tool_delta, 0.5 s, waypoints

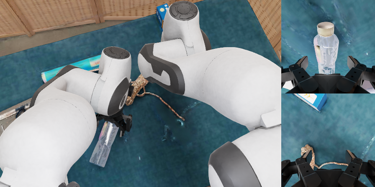R 103 889 413, 0 100 0, 81 0 -59, 71. L -107 928 200, -14 90 -42, 95 0 -33, 82. Camera 995, 0 94 34, 100 0 0

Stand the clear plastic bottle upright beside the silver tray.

R500500500500501501500 L508497526500503499499
